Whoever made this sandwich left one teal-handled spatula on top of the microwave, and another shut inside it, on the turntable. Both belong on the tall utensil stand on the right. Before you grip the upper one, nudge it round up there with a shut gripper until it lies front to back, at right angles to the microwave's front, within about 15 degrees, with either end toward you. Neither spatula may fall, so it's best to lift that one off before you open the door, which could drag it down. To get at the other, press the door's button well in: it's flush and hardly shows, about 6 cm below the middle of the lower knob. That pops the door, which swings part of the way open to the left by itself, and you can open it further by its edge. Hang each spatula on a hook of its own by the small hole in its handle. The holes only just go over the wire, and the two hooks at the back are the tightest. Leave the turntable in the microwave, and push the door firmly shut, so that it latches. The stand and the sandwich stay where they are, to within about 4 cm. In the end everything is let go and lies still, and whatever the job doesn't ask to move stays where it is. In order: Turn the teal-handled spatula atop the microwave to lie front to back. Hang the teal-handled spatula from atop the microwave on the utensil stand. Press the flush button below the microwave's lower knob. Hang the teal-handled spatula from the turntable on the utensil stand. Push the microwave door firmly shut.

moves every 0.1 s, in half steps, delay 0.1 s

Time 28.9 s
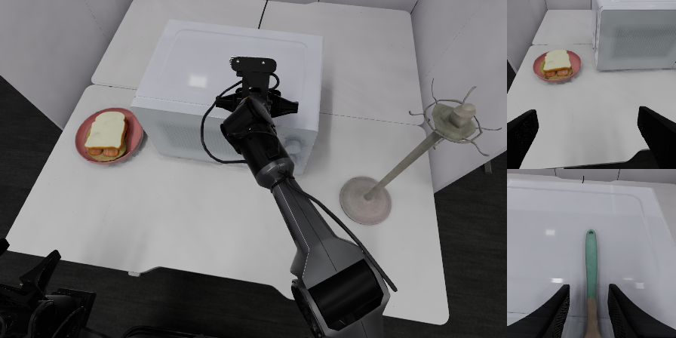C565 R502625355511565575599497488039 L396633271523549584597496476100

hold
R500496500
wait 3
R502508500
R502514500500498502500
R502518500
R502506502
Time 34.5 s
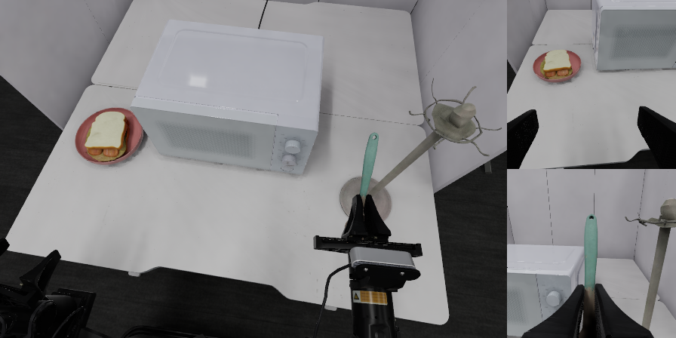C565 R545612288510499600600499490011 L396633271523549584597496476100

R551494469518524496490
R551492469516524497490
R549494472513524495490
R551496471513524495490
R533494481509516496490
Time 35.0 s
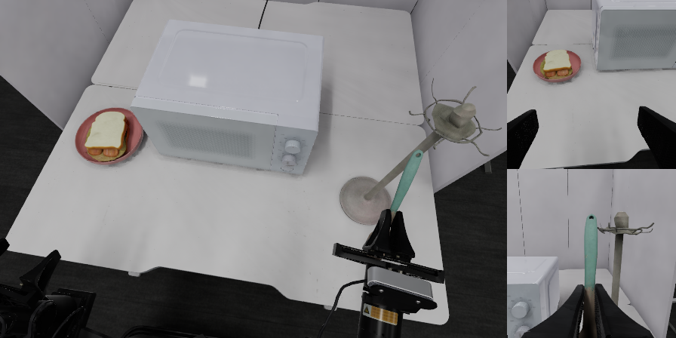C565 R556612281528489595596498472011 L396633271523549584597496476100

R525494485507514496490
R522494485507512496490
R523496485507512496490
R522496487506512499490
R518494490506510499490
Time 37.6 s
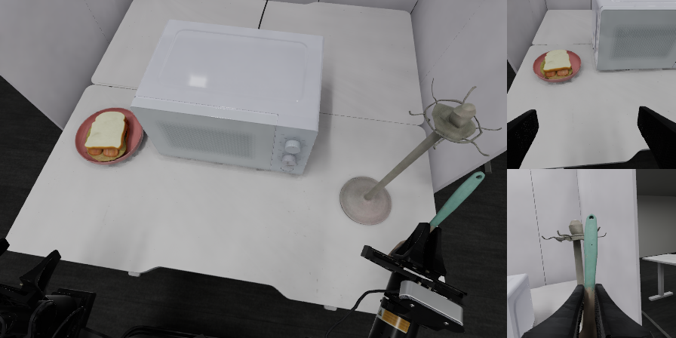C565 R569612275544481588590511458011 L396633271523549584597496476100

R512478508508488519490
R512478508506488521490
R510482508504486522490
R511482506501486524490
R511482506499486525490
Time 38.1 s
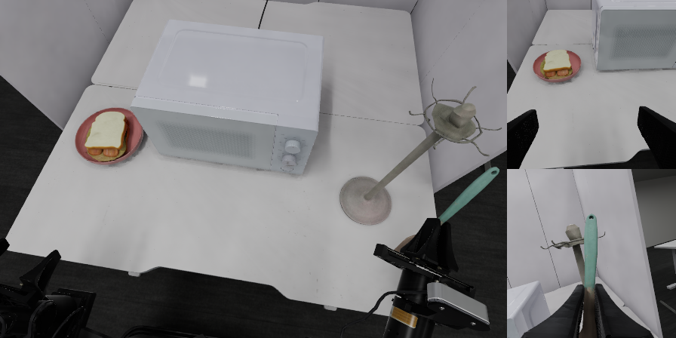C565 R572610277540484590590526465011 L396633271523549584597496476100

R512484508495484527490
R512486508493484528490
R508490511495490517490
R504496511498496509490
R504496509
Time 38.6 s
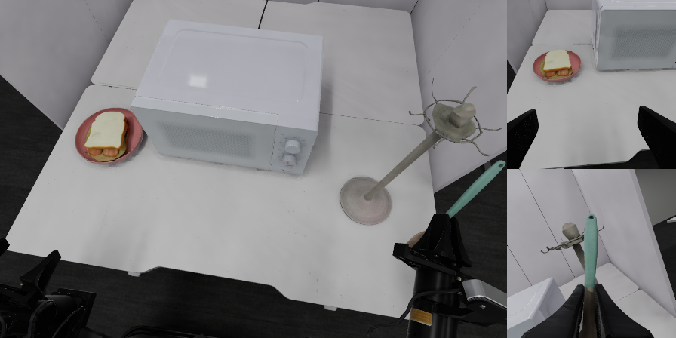C565 R574609279533493594587541473011 L396633271523549584597496476100

R508498511
R510496510
R512496508502506498490
R513494503502506498490
R512494500
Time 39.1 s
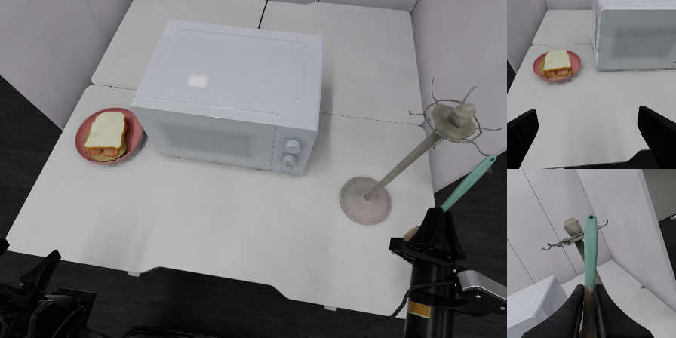C565 R574610281531494595587542474011 L396633271523549584597496476100

R510494498
R510494498
R510494498
R508494498
R504496499
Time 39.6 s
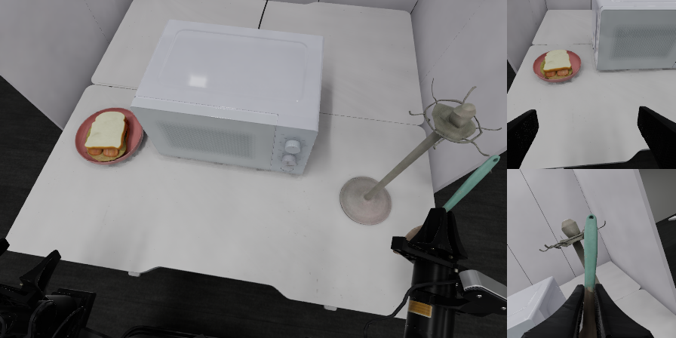C565 R575610281533494594587542472011 L396633271523549584597496476100

R502496500
R500496500
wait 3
R500500500500500498490
R500502502499498496490
hold
R499502504499498496490
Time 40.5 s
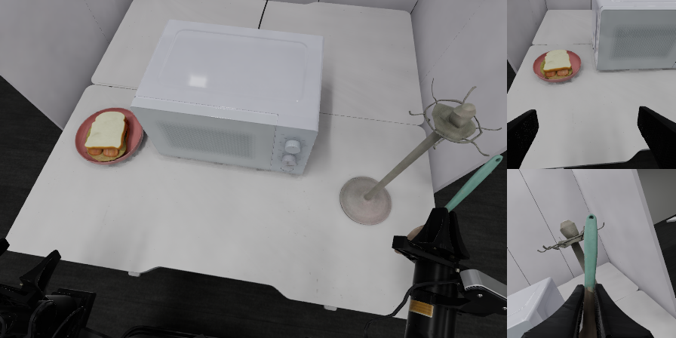C565 R575609281534494594587540472011 L396633271523549584597496476100

R497502505499496494490
R498502502499498494490
R496500503
R496500503
hold
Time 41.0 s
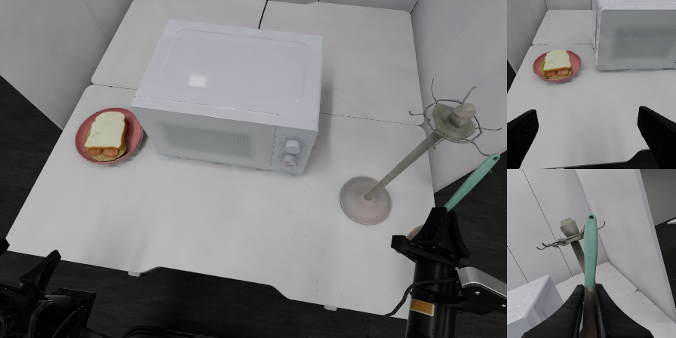C565 R576610281533494594588537471011 L396633271523549584597496476100

hold
hold
hold
hold
hold
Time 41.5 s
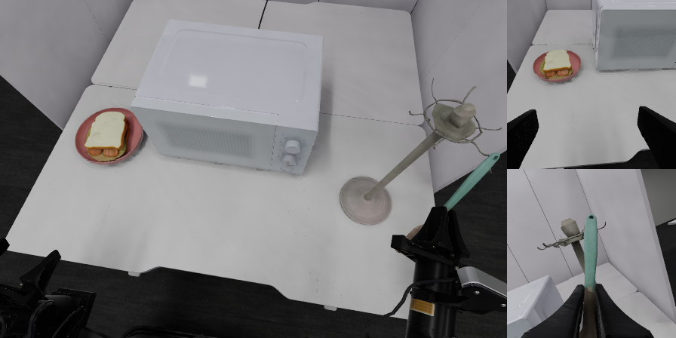C565 R575610282533494594589537472011 L396633271523549584597496476100

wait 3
R500504500498498500490
R498504502
R498506502
R500506500
R502504500
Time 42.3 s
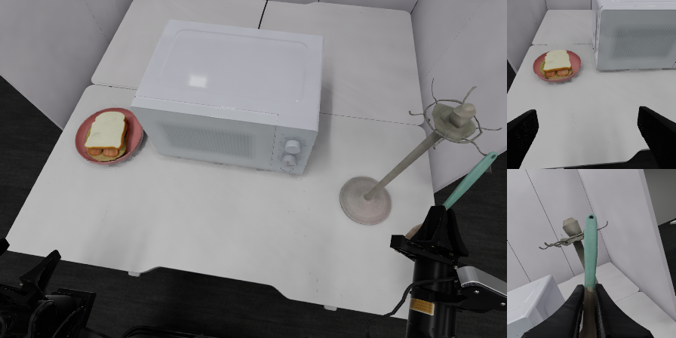C565 R575610282531493595589537473011 L396633271523549584597496476100

hold
hold
hold
hold
hold
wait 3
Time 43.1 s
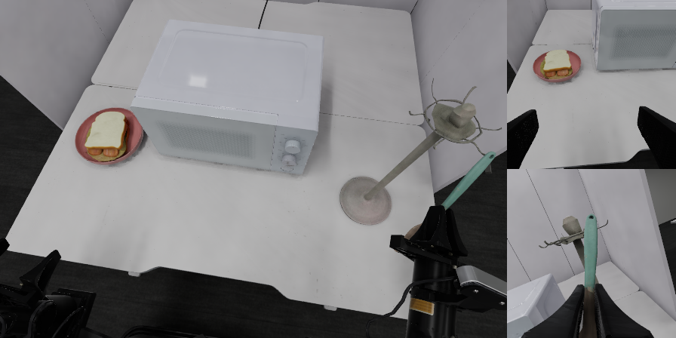C565 R575610282531494595589537473011 L396633271523549584597496476100

R500500500501500504490
hold
hold
hold
hold
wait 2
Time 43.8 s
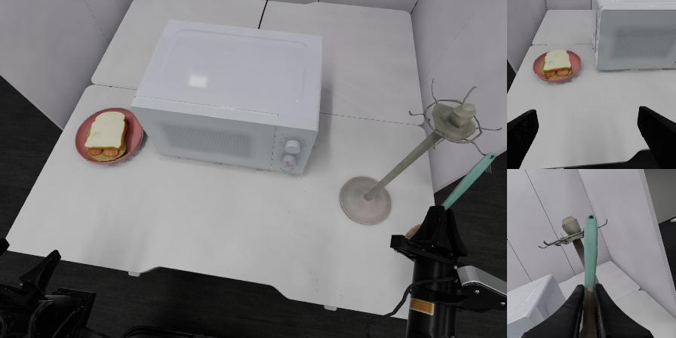C565 R575610282531494595588538473011 L396633271523549584597496476100

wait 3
R502502502500498502490
R503502504
R501504504
R501504504
R503502504
R503502504
hold
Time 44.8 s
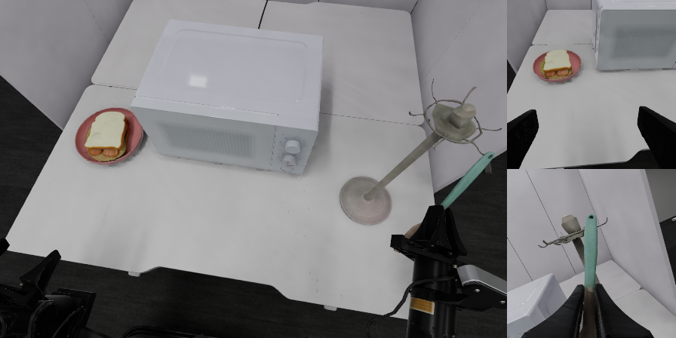C565 R575611283530494595588539474011 L396633271523549584597496476100

hold
hold
hold
hold
hold
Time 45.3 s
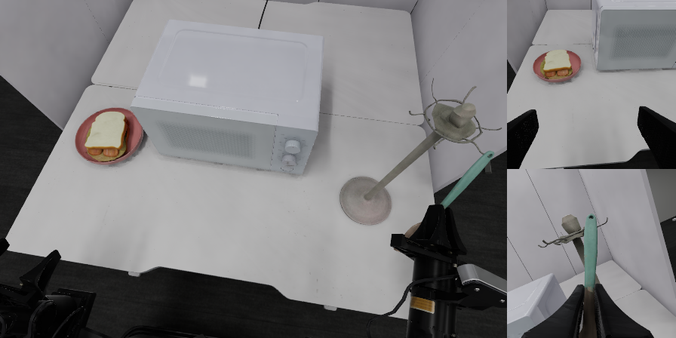C565 R575611283530494595588539474011 L396633271523549584597496476100

R502500500500500500509
hold
hold
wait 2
R503510505495494495500
R509518513492488491500
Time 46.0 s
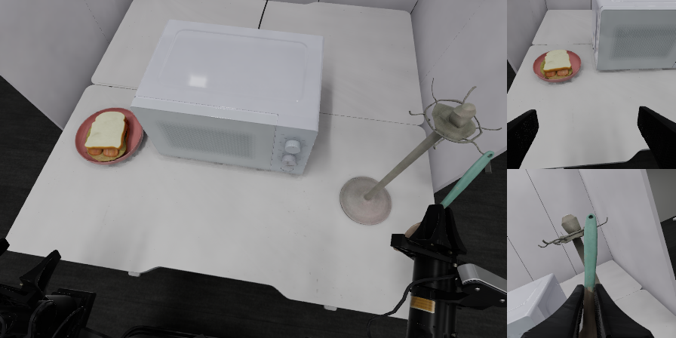C565 R575611283530494595588539475012 L396633271523549584597496476100

R509526516487486488500
R510528518487486484500
R512528520484486483500
R515528522484486483500
R515526522484488483500
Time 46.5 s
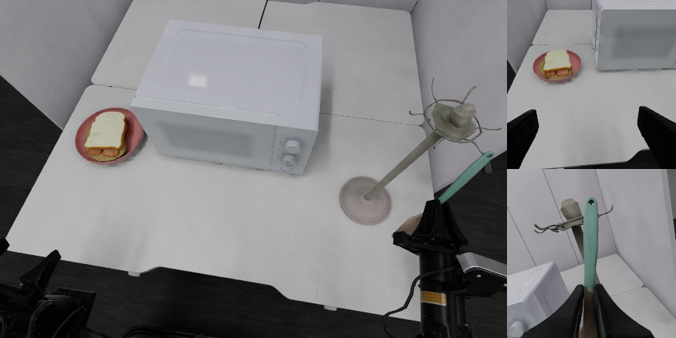C565 R578615287520499598593531481012 L396633271523549584597496476100

R515524522482488483500
R515526523480488482500
R515526525480490482500
R517528525480492482500
R518530527478492482500
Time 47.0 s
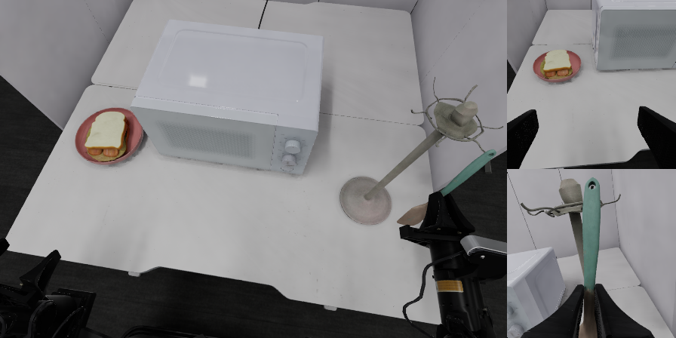C565 R582618292513506599597518486012 L396633271523549584597496476100

R512526518481496488500
R511524516481496488500
R511524516481496488500
R513524516483498487500
R506524511486498491500
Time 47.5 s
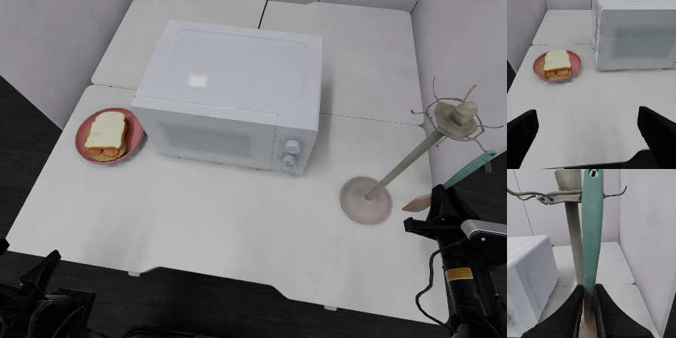C565 R585619296510514599599508489012 L396633271523549584597496476100

R506522511486498491500
R505522513483498489500
R507522515483498487500
R507522515483498487500
R502522510486496491500
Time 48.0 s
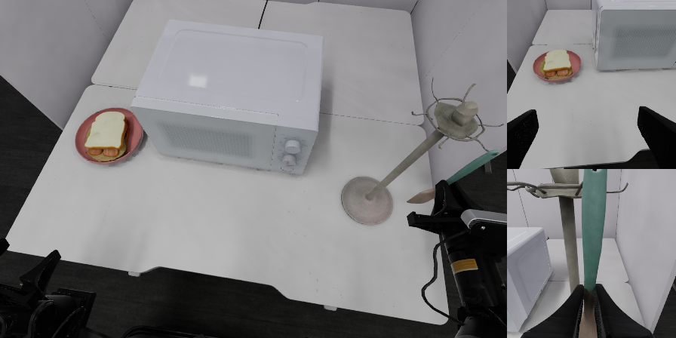C565 R587619299511518598599502488012 L396633271523549584597496476100

R499522504489498494500
R494522501491498496500
R492522502491496498500
R492522502491496498500
R490520502491496498500
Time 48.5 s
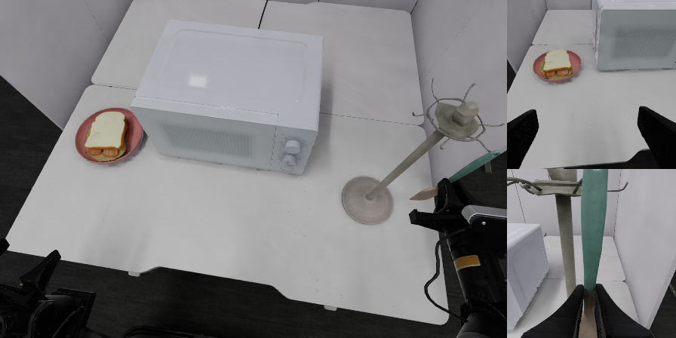C565 R589620299512520597599499488012 L396633271523549584597496476100

R492518502493496497500
R492518502493496497500
R490518502493496497500
R491514494496498501500
R491510486498498502500
R491508477501498506500
R488506472504498507500
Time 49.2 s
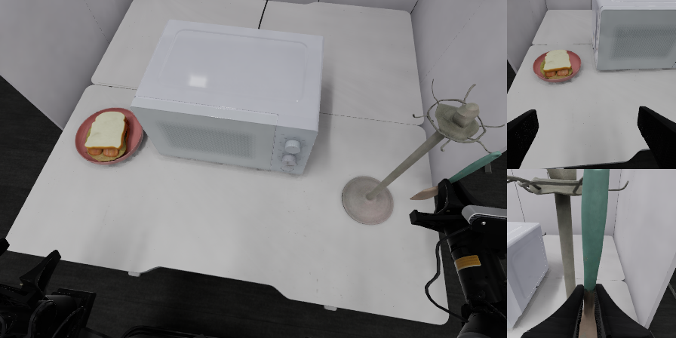C565 R589620299512520597599499488012 L396633271523549584597496476100

R490502469506500509500
R492500469506502509500
R492498471503502505500
R491496473501504504500
R491496475
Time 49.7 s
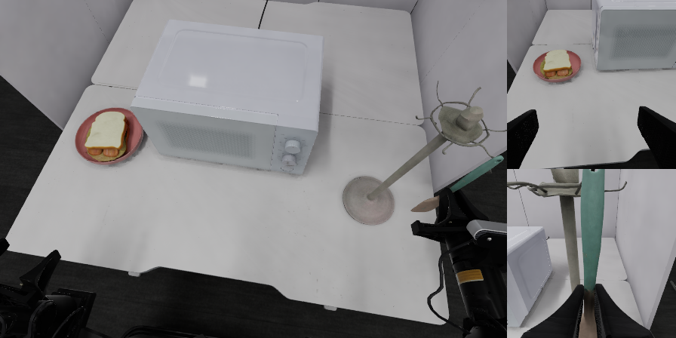C565 R588620294511518598599503488012 L396633271523549584597496476100

R491494477496504503500
R491494477
R491492477496504503500
R494494483
R494494489
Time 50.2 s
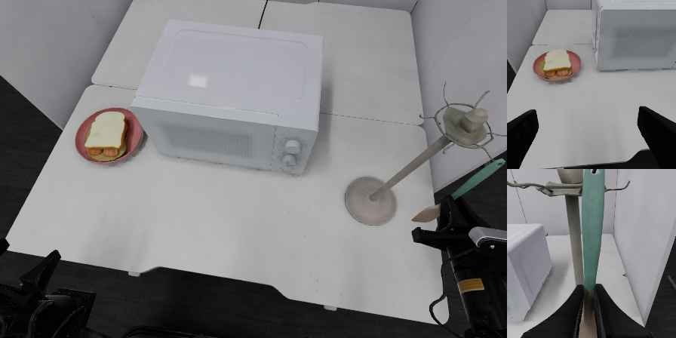C565 R587619291513521597599503486012 L396633271523549584597496476100

R494494491
R494494493
R496494493
R494494493
R495494495
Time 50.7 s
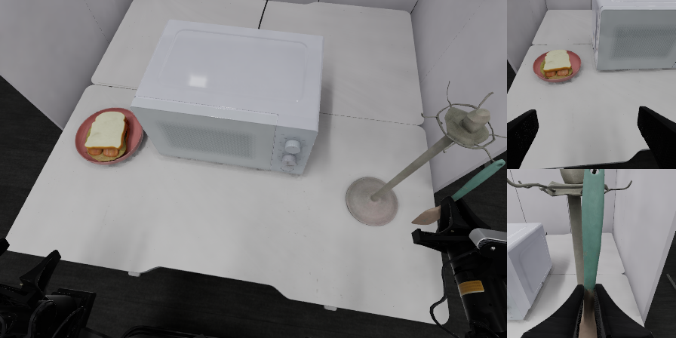C565 R587619290513521597599503486012 L396633271523549584597496476100

R495496497
R498496498
hold
hold
hold
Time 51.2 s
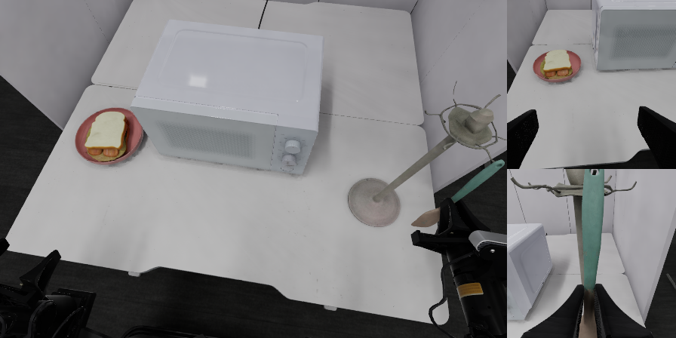C565 R587619289513521597599504485012 L396633271523549584597496476100

hold
hold
hold
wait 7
R499496496504506501500
R500494490509510502500
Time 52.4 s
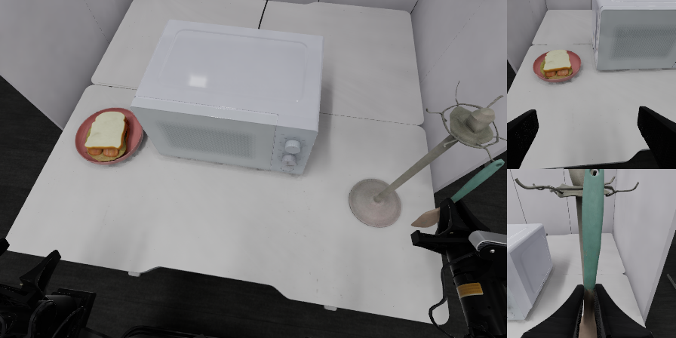C565 R586619289513521597599504486012 L396633271523549584597496476100

R497494486509510502500
R499492484505510503500
R497488484502508502500
R497486484503508504500
R498492490501506504500
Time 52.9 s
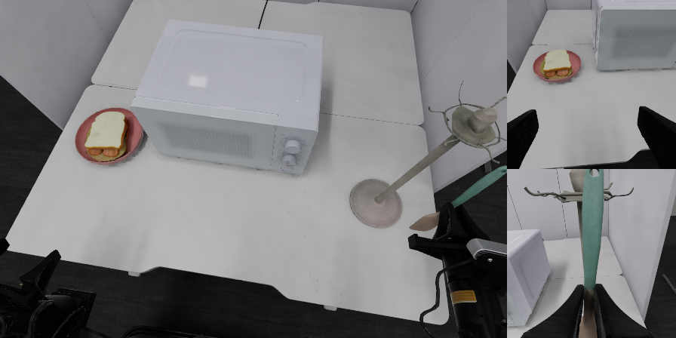C565 R585618286518518597598506480012 L396633271523549584597496476100

R496496491499504504500
R496494489497504505500
R495492487497506505500
R493492487497506507500
R496494493
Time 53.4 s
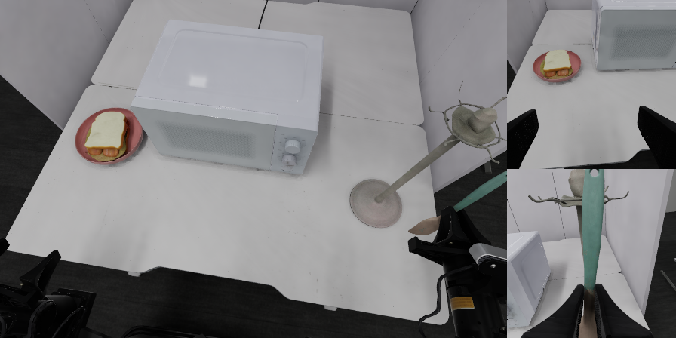C565 R584616284521519596597509477012 L396633271523549584597496476100

R501496496
R504498497
R506498499
R506498499
R504498499
R504498499
R504498499
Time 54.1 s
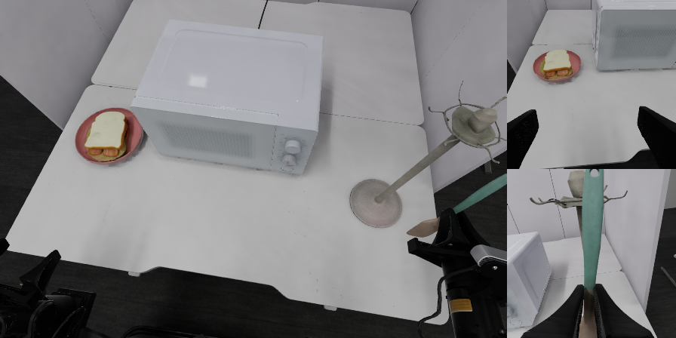C565 R583616283521520596596511476012 L396633271523549584597496476100

hold
hold
hold
R488496502508508488500
R474494503518516478500
R460498506521520473500
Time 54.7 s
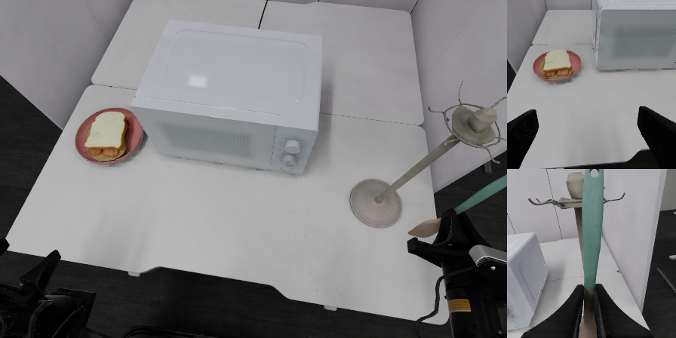C565 R583615283525517595596508473012 L396633271523549584597496476100

R456498505521520473500
R456498503516518478500
R458500502511514483500
R456502503502508491500
R454504503
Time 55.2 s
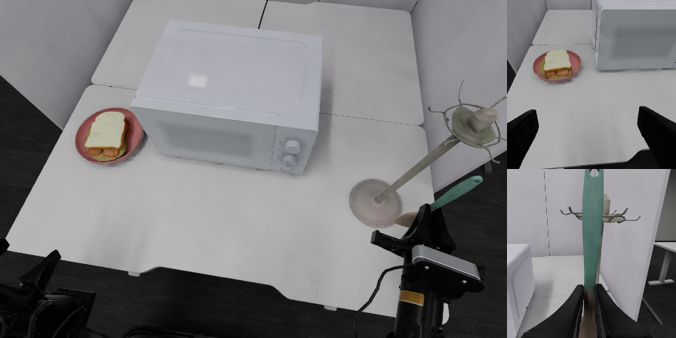C565 R572614285537501593593495464012 L396633271523549584597496476100

R451506508493496504500
R447510513489490506500
R441508522486484513500
R435500532488478513500
R431496545490476512500
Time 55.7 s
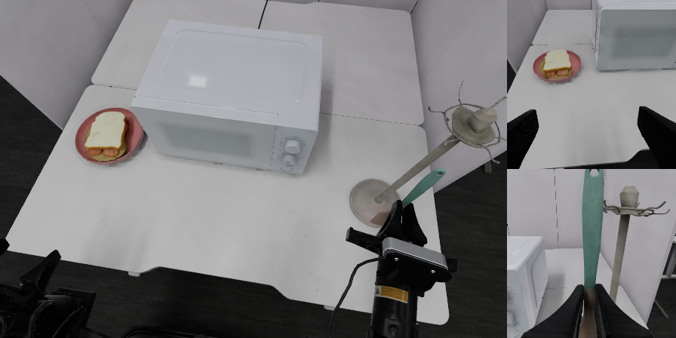C565 R561616287531509595595496469012 L396633271523549584597496476100

R432496555494476509500
R440496555495478507500
R443500561497482505500
R444498566501486504500
R443496573502488502500
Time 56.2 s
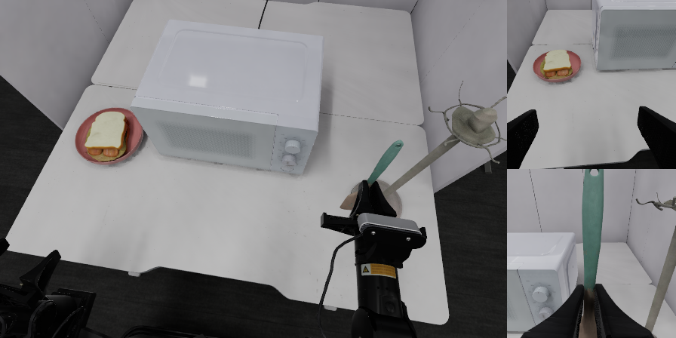C565 R548615298513515598599502486012 L396633271523549584597496476100

R466492552504494499500
R466492552505496497500
R459494557504496497500
R448492568505496497500
R465494550
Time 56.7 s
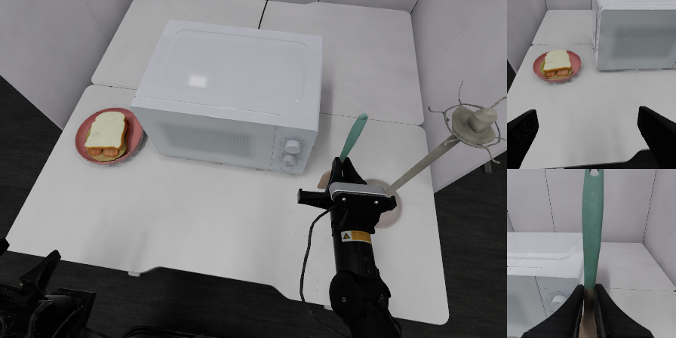C565 R538616310506516599600503493012 L396633271523549584597496476100

R465494550503502495500
R459494557503504495500
R450496567503506493500
R467498548503506493500
R467498548503508493500
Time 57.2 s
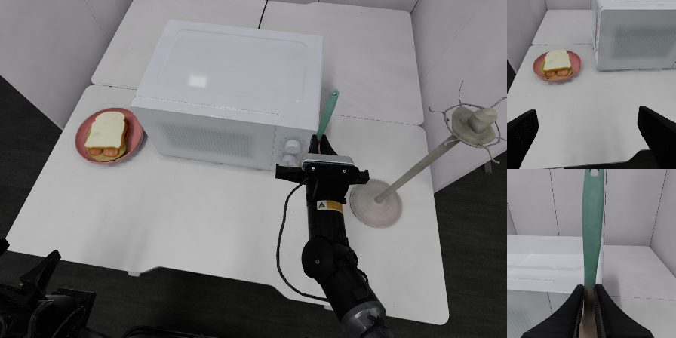C565 R528616322506515599600501493012 L396633271523549584597496476100

R461498557503512493500
R450498567503514493500
R464500546503512493500
R488502541501508496500
R503504544501504496500
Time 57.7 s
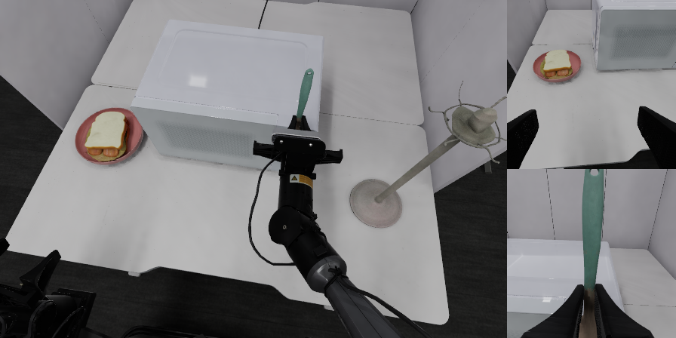C565 R520616333512514598599499488012 L396633271523549584597496476100

R508504547
R507508545
R504510542
R502510538
R501508535
